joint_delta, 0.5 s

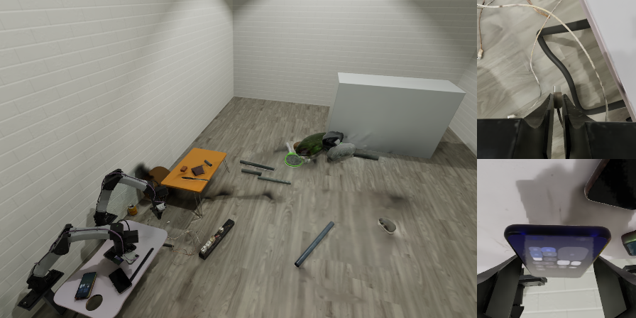R joints 36 136 121 -84 -5 45, 303 36 329, -17 -3 -98, -17 -98 6, 82. L joints 37 118 77 -41 36 62, 348 402 276, 44 -40 -81, -50 -85 15, 9. Camera 1237 -589 1611, -23 79 -56, 96 28 0

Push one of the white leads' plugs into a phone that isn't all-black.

R457438432547476603484 L410457558331502554491
